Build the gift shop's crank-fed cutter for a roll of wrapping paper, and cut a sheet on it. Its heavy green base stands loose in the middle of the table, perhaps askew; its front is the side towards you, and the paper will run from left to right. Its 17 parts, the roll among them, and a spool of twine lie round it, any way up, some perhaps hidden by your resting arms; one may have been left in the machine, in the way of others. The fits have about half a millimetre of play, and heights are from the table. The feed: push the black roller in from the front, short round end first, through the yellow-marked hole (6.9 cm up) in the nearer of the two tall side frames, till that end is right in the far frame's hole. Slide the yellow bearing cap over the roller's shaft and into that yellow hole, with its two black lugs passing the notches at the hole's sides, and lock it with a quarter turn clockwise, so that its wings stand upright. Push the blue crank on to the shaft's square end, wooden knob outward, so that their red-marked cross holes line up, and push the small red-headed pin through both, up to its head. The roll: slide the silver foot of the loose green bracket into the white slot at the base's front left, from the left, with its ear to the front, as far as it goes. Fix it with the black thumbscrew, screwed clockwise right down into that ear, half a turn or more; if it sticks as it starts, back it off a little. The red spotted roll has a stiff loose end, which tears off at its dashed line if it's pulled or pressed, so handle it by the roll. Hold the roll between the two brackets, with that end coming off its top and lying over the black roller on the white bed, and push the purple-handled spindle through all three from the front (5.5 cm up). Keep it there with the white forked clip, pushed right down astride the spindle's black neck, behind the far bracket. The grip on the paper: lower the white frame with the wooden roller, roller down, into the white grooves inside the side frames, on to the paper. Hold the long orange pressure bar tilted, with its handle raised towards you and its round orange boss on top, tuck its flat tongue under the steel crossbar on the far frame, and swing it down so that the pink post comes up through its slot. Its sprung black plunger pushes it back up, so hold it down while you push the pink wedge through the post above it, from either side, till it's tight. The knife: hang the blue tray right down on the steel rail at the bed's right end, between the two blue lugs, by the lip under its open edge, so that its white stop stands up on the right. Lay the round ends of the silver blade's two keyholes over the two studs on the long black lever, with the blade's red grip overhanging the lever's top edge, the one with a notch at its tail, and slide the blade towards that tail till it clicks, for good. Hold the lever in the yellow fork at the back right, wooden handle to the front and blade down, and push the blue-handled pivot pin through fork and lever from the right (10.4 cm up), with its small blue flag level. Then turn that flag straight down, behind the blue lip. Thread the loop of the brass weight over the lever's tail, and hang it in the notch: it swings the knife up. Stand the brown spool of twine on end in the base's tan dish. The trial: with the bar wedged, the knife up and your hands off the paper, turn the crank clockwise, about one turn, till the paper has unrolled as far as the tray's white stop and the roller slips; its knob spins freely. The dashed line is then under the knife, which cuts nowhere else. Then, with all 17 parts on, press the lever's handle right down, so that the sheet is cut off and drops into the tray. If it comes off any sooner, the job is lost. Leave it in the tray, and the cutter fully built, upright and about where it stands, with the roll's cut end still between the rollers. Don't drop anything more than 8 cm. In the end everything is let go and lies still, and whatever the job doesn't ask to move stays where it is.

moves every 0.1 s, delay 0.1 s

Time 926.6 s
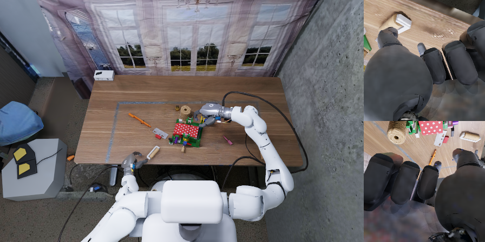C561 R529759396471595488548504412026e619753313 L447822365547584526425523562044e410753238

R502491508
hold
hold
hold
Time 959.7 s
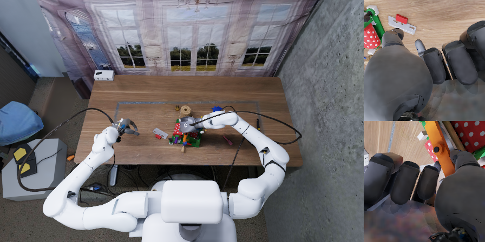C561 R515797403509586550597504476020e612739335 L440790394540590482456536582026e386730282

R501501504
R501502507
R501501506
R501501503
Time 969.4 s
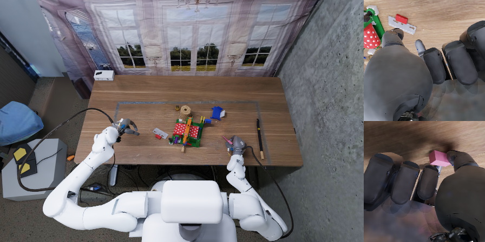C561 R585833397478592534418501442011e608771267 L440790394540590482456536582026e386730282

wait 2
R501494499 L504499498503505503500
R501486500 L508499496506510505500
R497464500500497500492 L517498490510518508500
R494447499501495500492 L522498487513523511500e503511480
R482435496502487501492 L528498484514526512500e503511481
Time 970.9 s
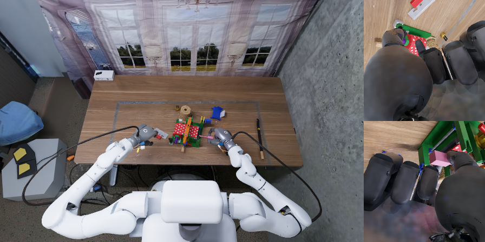C561 R544799389457589513471500404011e625754272 L466788380495597523540481590026e387732272

R461503506501495501492 L534498487515527512500
R479500504 L534500486515527512500e499498517
R491499501 L533499487515526513500e500500519
L535499488515526512500
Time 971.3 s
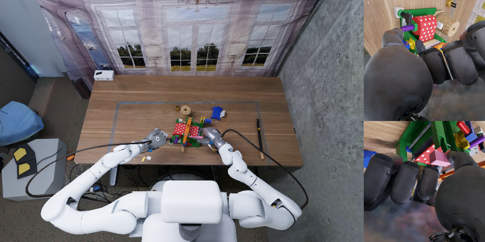C561 R531800390455589510478500402011e622760280 L478788375491588546573474563026e386728279

L535499489515527512500
L533502490514526512500
L532503492515526513500e502504535
L532505494515526513500e509546527
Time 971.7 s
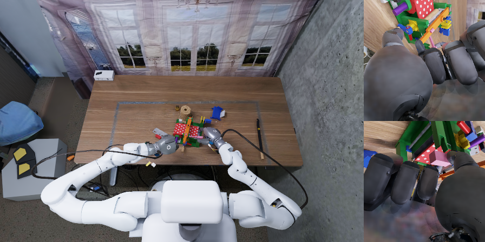C561 R531800390455589510478500402011e622760280 L491788372498575566594479527026e386723291

L538505495516528513500e516563531
L539504501516528512500
L533505505513525510500
L522509511508515506500
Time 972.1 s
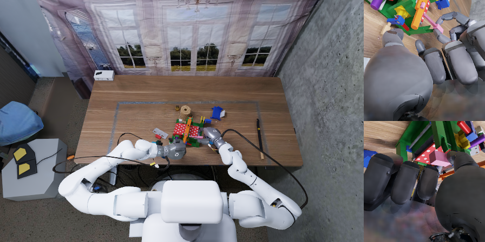C561 R531800390455589510478500402011e622760281 L503791371512559579599495488026e392740302

L515512515504507503500
L507509510501503501500
L502503503
hold
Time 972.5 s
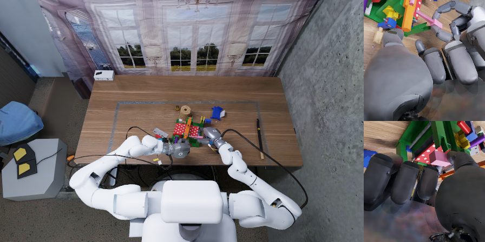C561 R531800390455589510478500402011e622760281 L508794375519556581597500478026e397747310

hold
hold
L500503505
L501506509500500501500
L502507510
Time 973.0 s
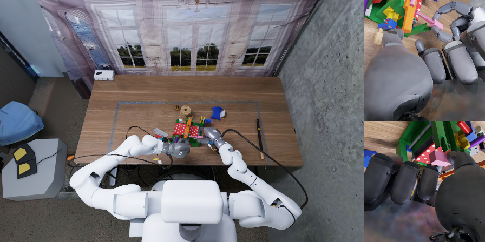C561 R531800390455589510478500402011e622760281 L508795376519556581597500478027e397747310

L503506509
L502506507
L502505506
L501503505
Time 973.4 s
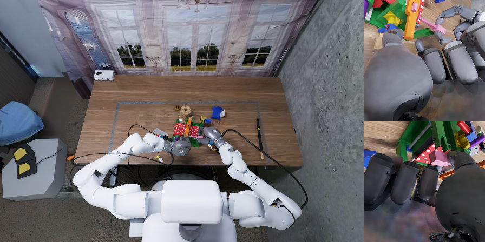C561 R531800390455589510478500402011e622760281 L509798380518556581597500478027e399749312

L501503505
L501504506
L502504506
L502501504500500500472
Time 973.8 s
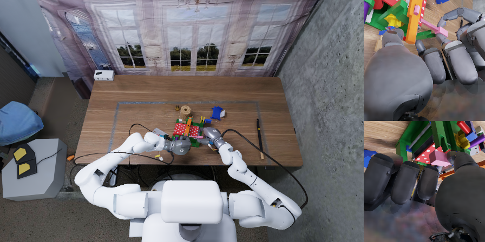C561 R531800390455589510478500402011e622760281 L510799382518556581597501478027e401750313

L501499501500500500472
L500499500501500500490
L500500501501500500490
L500500500500500500490
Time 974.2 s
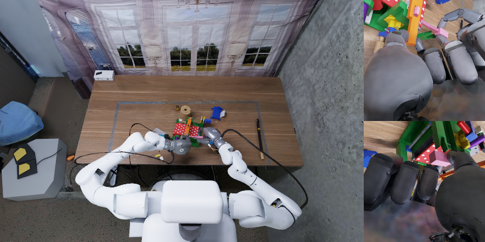C561 R531800390455589510478500402011e622760281 L510799382518556581597501477012e401750314

L500499500
hold
hold
hold
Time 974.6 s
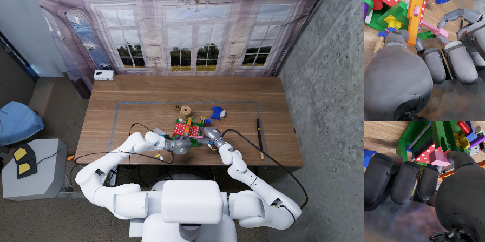C561 R531800390455589510478500402011e622760281 L510799382518556581597501477012e401750314

L500501500502500500491
L500503500503500499491
L501505499503500498491
L500506499503499498491
L500506499503499499491
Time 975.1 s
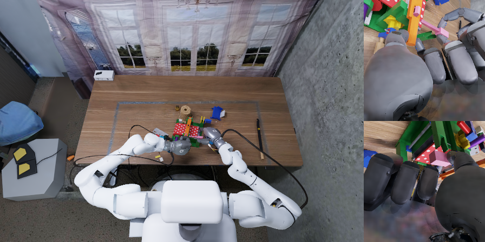C561 R531800390455589510478500402011e622760281 L510800382519553583597500477012e400750312

L500506499503500500491
L500506499503500500491
L500507499
L500505499
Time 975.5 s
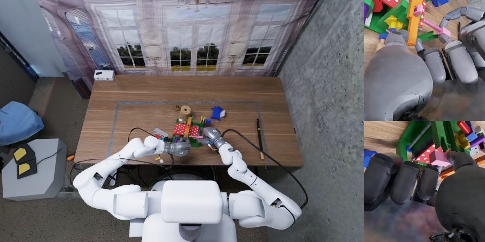C561 R531800390455589510478500402011e622760281 L510802382519549585597500478012e399751309

L500500500
hold
hold
hold
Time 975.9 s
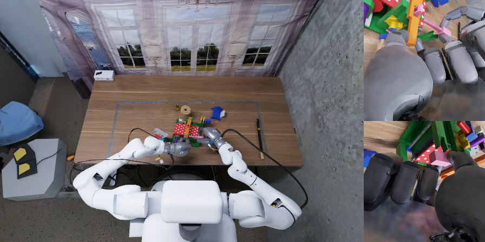C561 R531800390455589510478500402011e621760281 L510802382519549585598500478012e399751309

hold
R498500500501505498492
R495499501502510496492
R488499498501506499492
R486499498
R495500500
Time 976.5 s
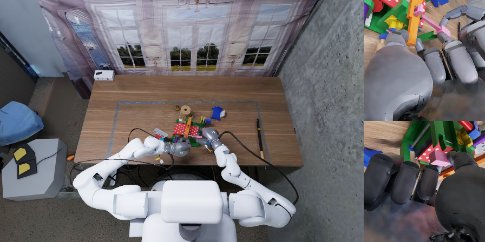C561 R529800391459590516469503405011e618764282 L510802382519549585598500478012e399751309

hold
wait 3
R500501501
R500501501499501499492
R499501501
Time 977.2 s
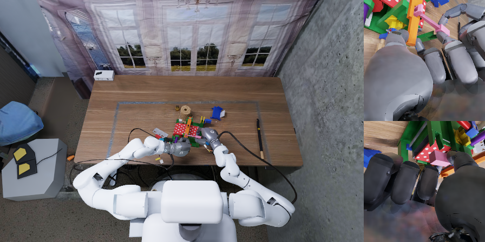C561 R529800391460590516469503405011e617765284 L510802382519549585598500478012e399751309

R497501500
R496502500
R496502500
R495501501
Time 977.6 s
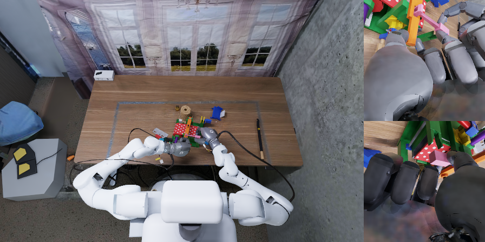C561 R528800391460590516469502405011e616765285 L510802382519549585598500478012e399751309

R500500500
R500500500
hold
hold
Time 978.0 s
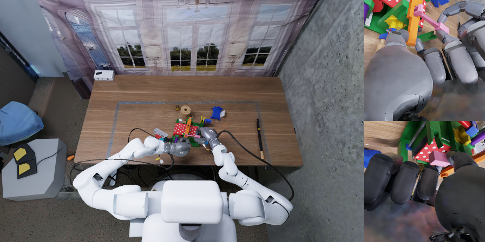C561 R527800391460590515469502405010e616765285 L510802382519549585598500478012e399751309

hold
R501500500
R501501499
hold
R500500499
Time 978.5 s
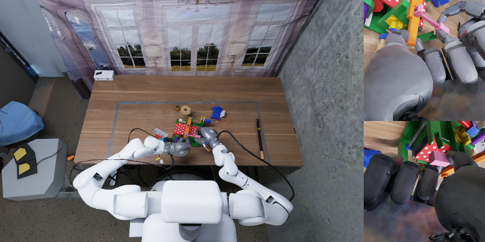C561 R528800391460590515469502405010e616765285 L510802382519549585598500478012e399751309

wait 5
R500499499
hold
hold
R499500499
R498500500
R497500500
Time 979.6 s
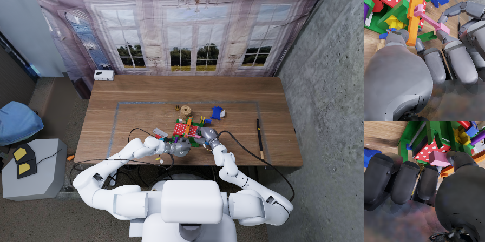C561 R528800391460590515469502405010e616765285 L510802382519549585598500478012e399751309

R496500500
R495500500
R493501500
R492501500
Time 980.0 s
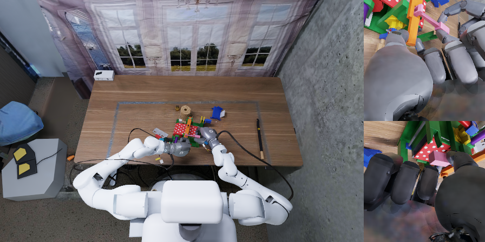C561 R527799391460590516468503405010e616766286 L510802382519549585598500478012e399751309

R500500500
R500500500
hold
hold
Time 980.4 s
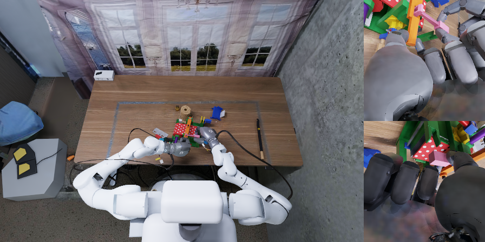C561 R526799392460590515469502405010e616766286 L510802382519549585598500478012e399751309

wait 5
R499501500501500501492
R498502500
R499502500
R498501501
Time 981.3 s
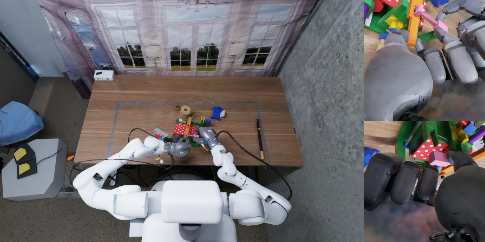C561 R526800392459590516469503405010e615766286 L510802382519549585598500478012e399751309

R497501501
R496501501
R497501501
R495501501
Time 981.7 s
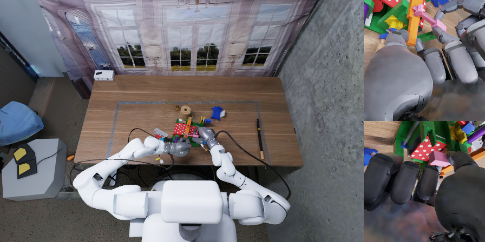C561 R524800392459590516469503405010e614767287 L510802382519549585598500478012e399751309

R494501501
R493500502
R493500502
R495500501
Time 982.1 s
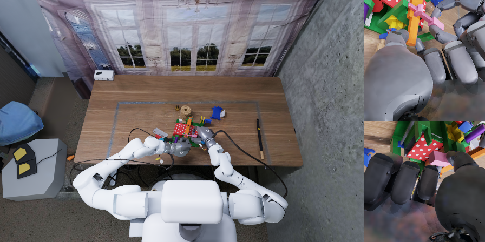C561 R522800392459590516469503405010e613768288 L510802382519549585598500478012e399751309

R497501501
R498501501
R498500501
R497500501
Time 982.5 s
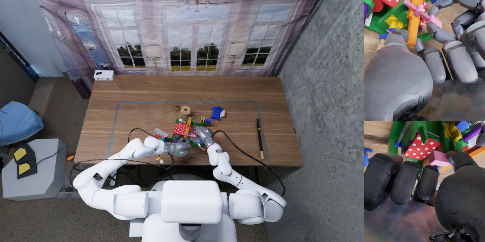C561 R520800393459590516469503405010e611769289 L510802382519549585598500478012e399751309

hold
hold
hold
hold
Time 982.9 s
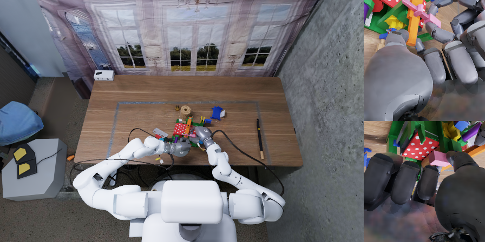C561 R520800393459590516469503405010e611770290 L510802382519549585598500478012e399751309

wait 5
R496500501
R494500502
R495500501
R498500501
R500500500
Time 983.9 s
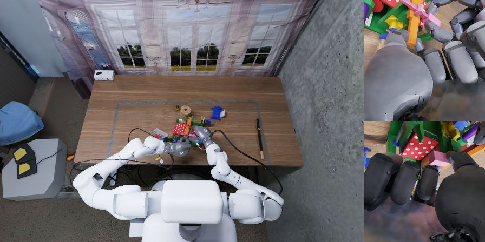C561 R519800393460590516468503405010e610770291 L510803382519549585598500478012e399751309

R502500499
R502500499
R501500500
R499500500
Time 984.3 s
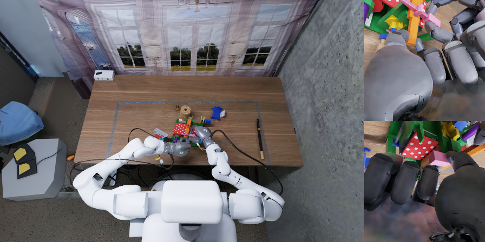C561 R519800393459590516469503405010e610770291 L510803382519549585598500478012e399751309

R497500500
R497500500
R498500500
R500500500
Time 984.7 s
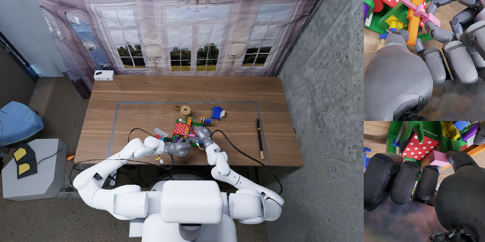C561 R519800393459590516468503405010e610770291 L510803382519549585598500478012e399751309

R501500499
hold
R500500500
R498500500
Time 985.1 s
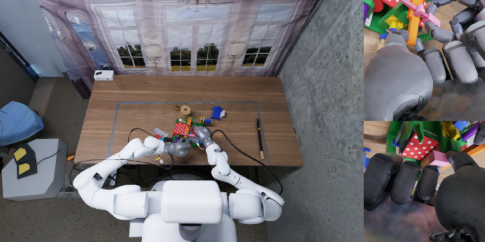C561 R519800393459590516468503405010e610770291 L510803382519549585598500478012e399751309

R496500500
R500500500
hold
R500500499
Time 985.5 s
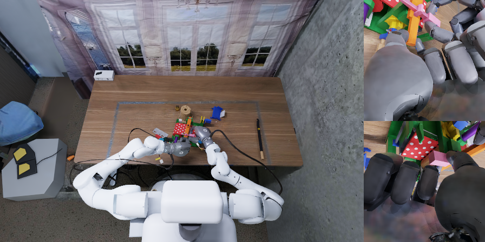C561 R519800393459590516468503405010e610770291 L510803382519549585598500478012e399751309

hold
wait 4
R500500500500500500518 L501500499500500500518
R500500500500500500518 L501500499500500500518
R500500500500500500513 L501500499500500500512
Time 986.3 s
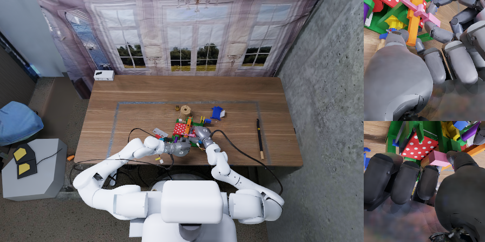C561 R519800393459590516468503405016e610770291 L510803382519549585598501478018e399751309

hold
hold
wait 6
R503494499 L498496494
R506488498 L497493488
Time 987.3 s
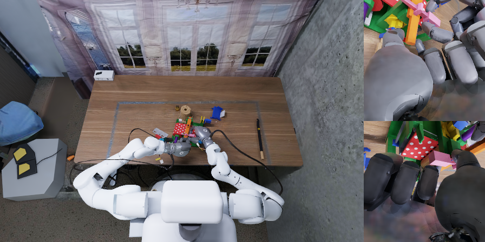C561 R519800393459590516469503405023e611770291 L510802382519549585598500478024e399750308

R512476497 L493487478500499499500
R516468496 L490481470499498499500
R534466508501500501510 L483481474493488494500
R549470520501499502510 L477483483488479489500
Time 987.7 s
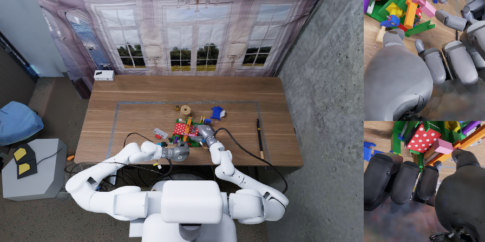C561 R524791392458590515470502405026e615766290 L507797372517552584598497483024e393743303

R564482535502500501512 L470489495486475488500
R567494542502501500508 L468492500485475488500
R567506544500501501510 L467494505485474488500e492462474
R563510545500501501507 L467496506485475488500e498497463
